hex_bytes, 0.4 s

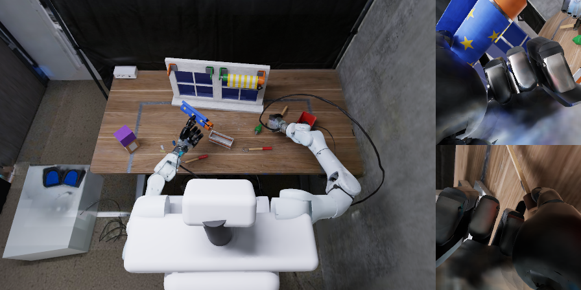R 314 1276 789, 36 73 59, 86 -1 -51, 15, tips -19 -149 241, -20 -174 242, -5 -142 145, 20 -138 143, 37 -147 131. L -116 1024 676, 55 -62 56, 37 78 50, 40, tips -45 142 232, -45 193 230, -20 155 132, 0 156 130, 15 166 116. Camera 1308, -1 89 46, 100 2 0

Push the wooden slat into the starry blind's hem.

9127955F98AF7038D3FFF8008008008008008008008008008008008008008008006F17E08027699859FDD67800800800800800800800800800800800800800800800
